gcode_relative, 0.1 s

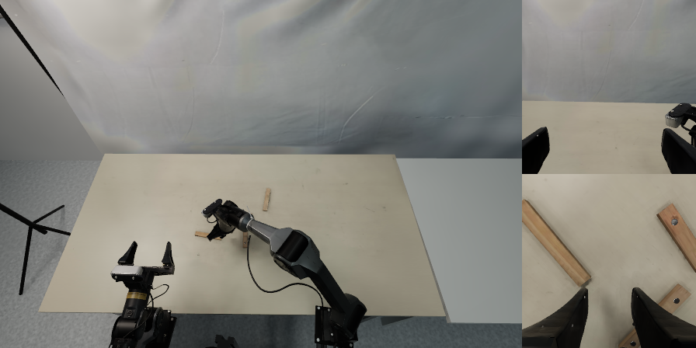R 316 92 51, 14 14 -98, 64 -76 -1, 41. L 186 290 236, 100 -3 -2, -3 -100 1, 100. Camera -99 -50 1043, 56 1 -83, 0 -100 -1

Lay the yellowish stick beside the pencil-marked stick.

T1 G91 G1 X-0.9 Y14.9 Z-4.7 A0.6 B-0.6 C7.8 S41.9
